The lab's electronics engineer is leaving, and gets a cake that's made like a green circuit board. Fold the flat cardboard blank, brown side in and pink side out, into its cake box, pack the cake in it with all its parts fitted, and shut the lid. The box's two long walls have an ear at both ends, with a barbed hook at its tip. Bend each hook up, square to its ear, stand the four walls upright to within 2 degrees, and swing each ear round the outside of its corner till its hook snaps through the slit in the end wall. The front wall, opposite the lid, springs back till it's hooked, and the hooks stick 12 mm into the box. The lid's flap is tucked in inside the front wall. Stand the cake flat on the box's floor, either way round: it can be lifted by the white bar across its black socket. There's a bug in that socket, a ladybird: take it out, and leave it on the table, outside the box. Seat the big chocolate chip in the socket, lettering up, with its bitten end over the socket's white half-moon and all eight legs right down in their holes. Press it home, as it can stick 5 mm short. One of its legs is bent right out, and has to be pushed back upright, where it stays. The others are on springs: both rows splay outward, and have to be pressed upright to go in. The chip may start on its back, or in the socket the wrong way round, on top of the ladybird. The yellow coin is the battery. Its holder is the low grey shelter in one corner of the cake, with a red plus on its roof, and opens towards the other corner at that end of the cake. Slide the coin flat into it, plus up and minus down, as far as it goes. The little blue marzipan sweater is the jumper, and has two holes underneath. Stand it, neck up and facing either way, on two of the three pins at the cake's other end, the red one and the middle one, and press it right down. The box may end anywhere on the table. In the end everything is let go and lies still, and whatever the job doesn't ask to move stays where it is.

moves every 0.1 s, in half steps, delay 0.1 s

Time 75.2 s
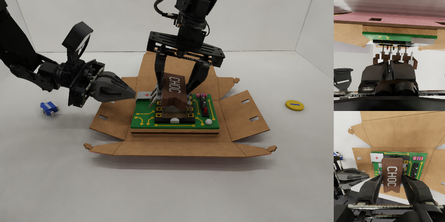C536 R504559349477597503597523499052 L482560345594533499499506600000

R497508506 L534514503
R504506501 L531512503
R511506500 L528510506
R513506499 L523508506
R516504501 L518506507
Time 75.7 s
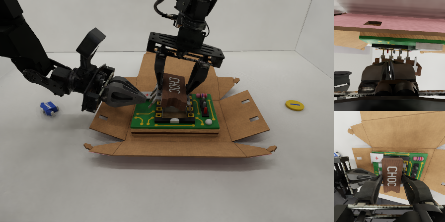C536 R504559349476597502597524499052 L487563344594534498500506600000

R516504501 L517504508
R517502500 L518506507
R517504500 L518506507
R514504500 L514500506
R508504500 L508492508506502500500
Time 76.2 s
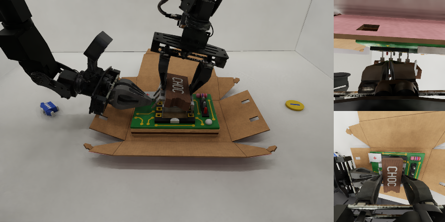C536 R506559349476597502597524499052 L490564344594534498500506600000

R508504500 L506492508506502500500
R506502500 L506492508506502500500
R507504499 L506494508
R506502500 L504492510
R507504499 L506492508
R507504499 L504492507
R508504500 L506494508
R507504499 L506494508
R507504501 L504494510
R506504500 L506494508
R504504499 L504492507
R503502500 L504494507
R503502500 L504492507
L504494507
R503502500 L504494507
R503502500 L506492508
R503502500 L504494507
R503502500 L504494507
R501502499 L504492507
R504504499 L504494507
R503504497 L504494507
R503502500 L504494507
R503504500 L506494508
R503508500 L514490511508502497500
R506510500 L520486514510502496500
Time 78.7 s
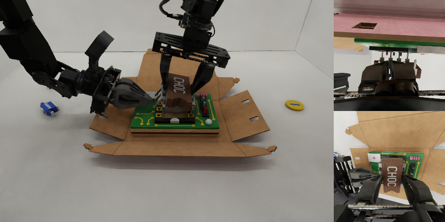C536 R506559349476597503597524499052 L490564345594534498500505600000

R504514499497500497490 L523494508507502499500
R506514500 L518504504503500500500
R506514500 L520504503
R504514499 L520506503
R504512499 L521504501
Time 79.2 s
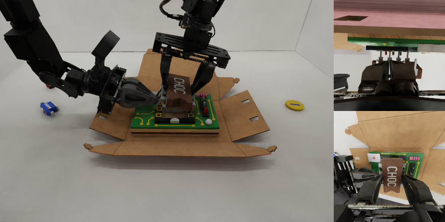C536 R506560349476597502597524498052 L494564345594533499500504600000

R503512500 L523504503
R501508499 L520502500
R501508499 L520502500
R500508497 L521502501
R501508499 L521502501
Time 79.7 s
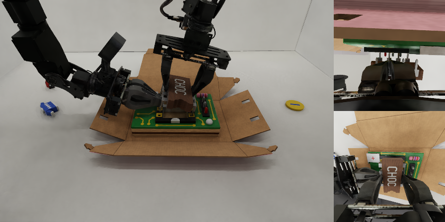C536 R507560349477597502597523499052 L496565346594533500499504600000

R499506499 L518500499
R496504496 L516498499
R494504494 L513500496
R494504494 L514498497
R493504493 L514498497
R494504494 L514498497
R494506494 L513498496
R494504494 L513498496
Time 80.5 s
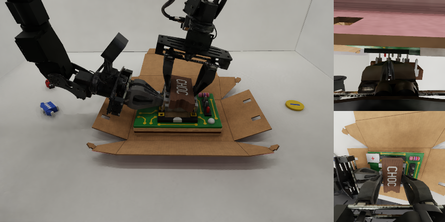C536 R508561350478597502597522498052 L497565346594534500498504600000

R494500497 L513498499
R494500497 L513498496
R496500499 L511498497
R494500497 L511498497
R496502496 L511498497
R494500497 L513498499
R494500497 L511498497
R497500497 L513498496
R494500497 L511498497
R496498499 L513498499
R494500497 L511498497
R494502494500498497490 L514502497
R493502493499498493490 L516506499504504499500
R493504493500496489490 L516510499
R492504494500496489490 L516510499
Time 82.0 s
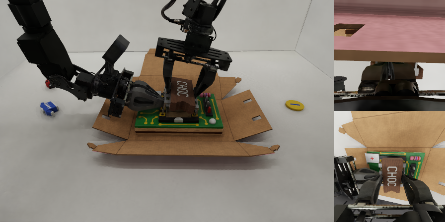C536 R508562349481598501598519497052 L498567346594534500499503600000

R490504496501496487490 L513508499
R487504496501496487490 L511506500
R489506497500496486490 L511504500
R489506497500496486490 L511502500
R490506496501496490490 L511502500
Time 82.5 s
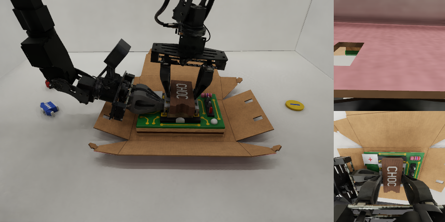C536 R508563349490599501599510498052 L498568346594534500499503600000

R490500496 L510502499
R489504497501498496490 L484490499
R490508496500498494490 L465480499
R490506496500498494490 L458476500
R492504497501496496490 L458474503
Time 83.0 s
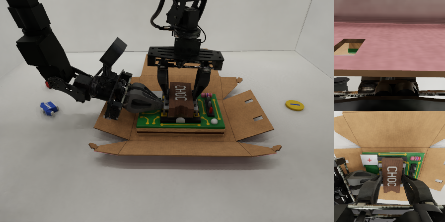C536 R508565349495600501600505498052 L494566346594534499500502600000

R493504496500496494490 L463478500
R494502497 L469480497
R492502497 L472484497
R493504496501498496490 L476486499
R493504496 L484490499
